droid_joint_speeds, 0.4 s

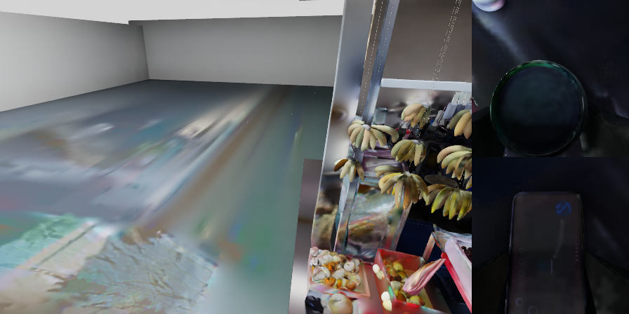R joints -68 120 36 58 -1 2, 172 -616 241, 36 -82 -44, -92 -39 -3, 79. L joints -65 151 117 7 -1 2, 293 -413 289, 39 -80 -45, -91 -42 -4, 63. Camera -2254 2560 1298, 89 -19 -41, -21 -98 0

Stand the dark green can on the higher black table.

[0.01, -0.03, 0.02, -0.04, 0.04, 0.01, 0.00, 0.01, 0.02, 0.01, 0.00, 0.02, 0.01, 0.00]
